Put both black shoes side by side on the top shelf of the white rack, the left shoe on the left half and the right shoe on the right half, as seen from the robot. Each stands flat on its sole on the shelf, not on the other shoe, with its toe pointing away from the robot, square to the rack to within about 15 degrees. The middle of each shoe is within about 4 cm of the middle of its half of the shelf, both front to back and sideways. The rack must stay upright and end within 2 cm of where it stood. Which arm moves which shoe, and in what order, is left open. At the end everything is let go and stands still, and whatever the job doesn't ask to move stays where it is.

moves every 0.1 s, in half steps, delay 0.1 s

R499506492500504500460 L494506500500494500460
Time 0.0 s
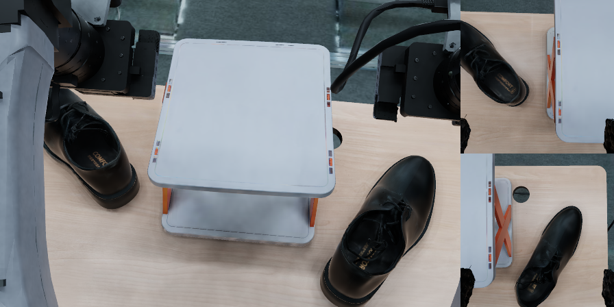C559 R551604321506588547599500487094 L465605333507588547599498489094

R499514484498510498460 L488512501498488500460
R499530464498520498467 L476526504496474502467
R498534450500530494487 L464536507498462504487
R499538440503538492493 L454542507498454504493
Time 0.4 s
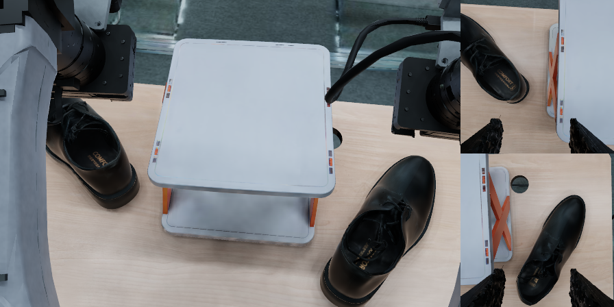C559 R551610318507591541599500483046 L464609333505589544600497494045

R504542442503544490500 L452540508502450506500
R509532457505538490500 L459522509506458506500
R513538463503540490500 L459522509507458508500
R513544465505540490500 L459526509507458508500
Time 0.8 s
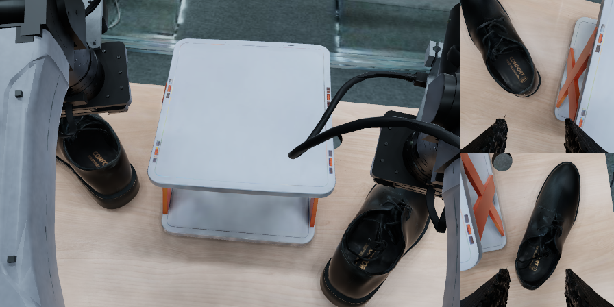C559 R549619308515592537595497468042 L459617333495591540599500513042

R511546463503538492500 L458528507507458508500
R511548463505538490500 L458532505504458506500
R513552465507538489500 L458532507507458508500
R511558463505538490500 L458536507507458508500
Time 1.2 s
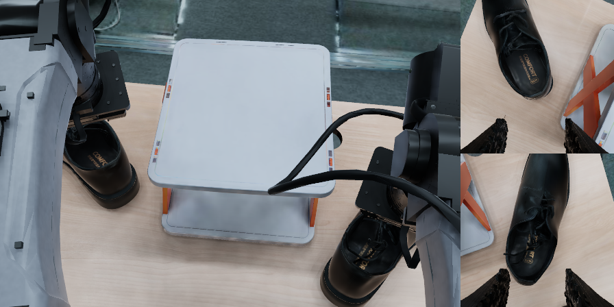C559 R549629301523592531589493455042 L454624334486592537595502531042

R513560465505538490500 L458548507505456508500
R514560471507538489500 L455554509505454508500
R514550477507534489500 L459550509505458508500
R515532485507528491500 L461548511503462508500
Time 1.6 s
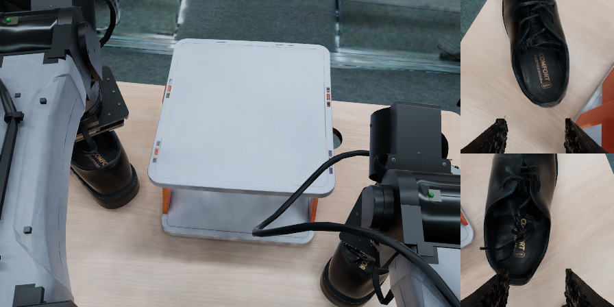C559 R548641295529593524581489443042 L450633334478592532588505547042

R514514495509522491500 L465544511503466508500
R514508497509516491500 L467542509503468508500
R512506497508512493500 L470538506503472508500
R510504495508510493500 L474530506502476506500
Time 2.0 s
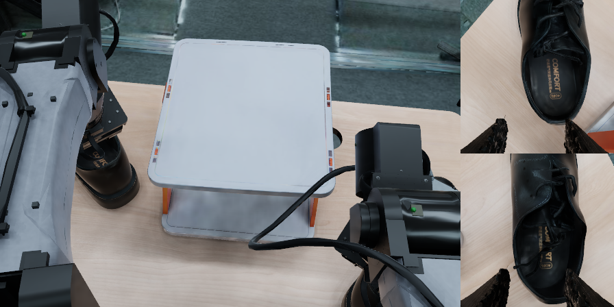C559 R549646293532592522576488436042 L447640335472592528580506559042

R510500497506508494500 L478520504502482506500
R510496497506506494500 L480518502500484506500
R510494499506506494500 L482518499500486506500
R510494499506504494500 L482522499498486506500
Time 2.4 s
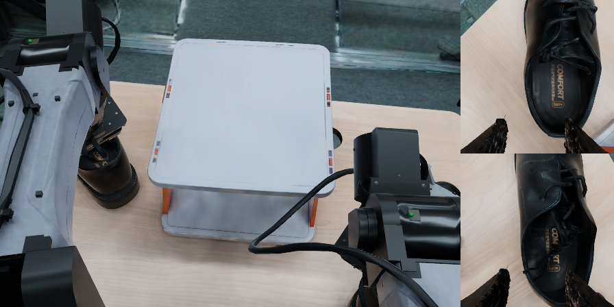C559 R549647293532592522575489435042 L445643336470591527576506564042

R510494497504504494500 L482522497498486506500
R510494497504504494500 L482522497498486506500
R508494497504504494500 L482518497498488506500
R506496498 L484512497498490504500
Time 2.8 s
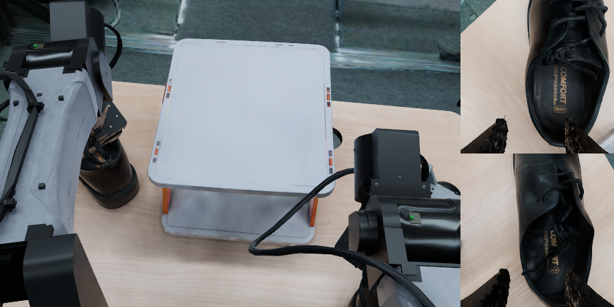C559 R550647293534591523574489434042 L444646336468591526574507567042

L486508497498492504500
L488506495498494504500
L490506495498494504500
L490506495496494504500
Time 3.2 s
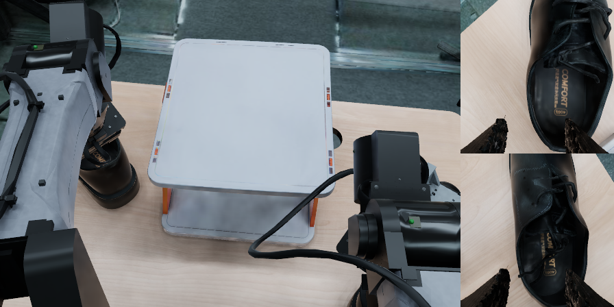C559 R550646293536590523573488433042 L444646336468591526573506568042

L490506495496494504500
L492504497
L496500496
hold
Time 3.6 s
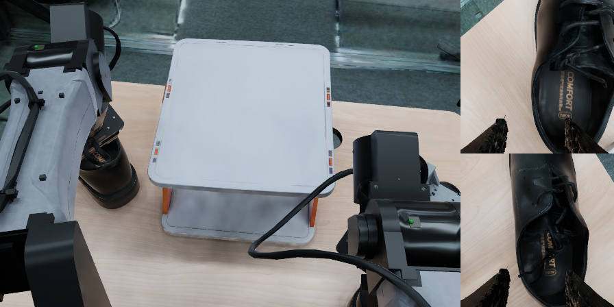C559 R550646293536590523573488433042 L442647336465591524571508570042

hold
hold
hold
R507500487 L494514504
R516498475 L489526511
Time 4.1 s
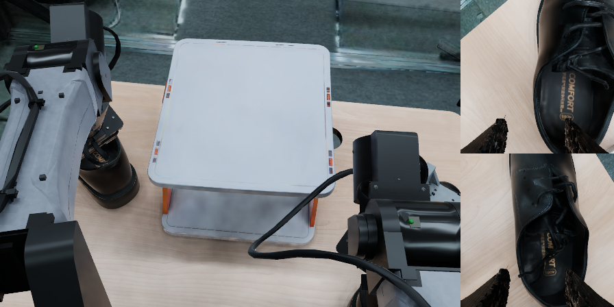C559 R550646293536590523573488433042 L442647336465591524570509571042

R533496453 L479544518
R543496437 L476556526
R536510443494494504500 L476558530504506500500
R519524462490484507500 L479558536506508502500
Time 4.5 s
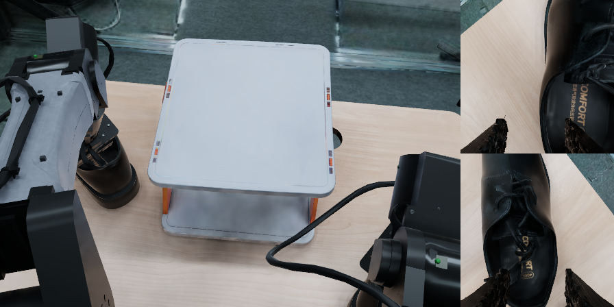C559 R558645285541588524567489426042 L438655336464591520568511573042

R503538490491478509500 L483546535508508499500
R501542512497478508500 L487536535508510499500
R508542525502484506500 L490524531508508499500
R515542533508488503500 L494522529508510499500
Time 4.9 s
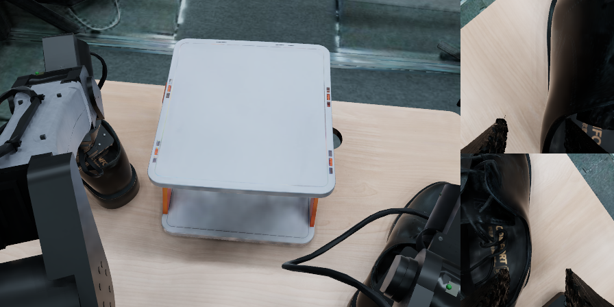C559 R560651280538591519570486430042 L435663338463591520568511573042

R519544537508490503500 L500516522506508498460
R523548538508492503500 L503510516504508498460
R521540539508492501500 L505504514504508498481
R519530537510492501500 L503504510504504498493
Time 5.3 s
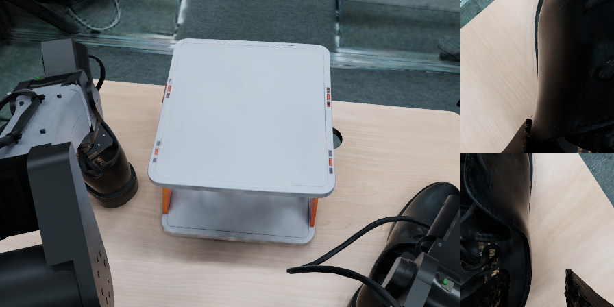C559 R563659282537591518571485431042 L434665340464591522569511571007

R517520535512492501500 L505504510504504498494
R516518531512494501500 L505504510504504498494
R510512525510494501460 L505486510504504498494
R506504522508494501460 L505470510504504498494
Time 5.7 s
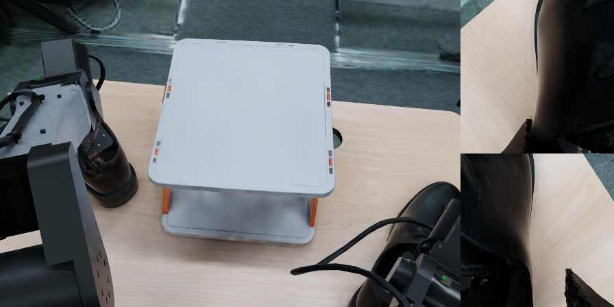C559 R565664284538591520571485431031 L434665340464591522569511571007

R502498520508494503480 L505440510504508498494
R503498518506496504500 L507412510504512498494
R503498518506496504500 L507394510504514498494
R503498518506496502500 L509374511508522499494
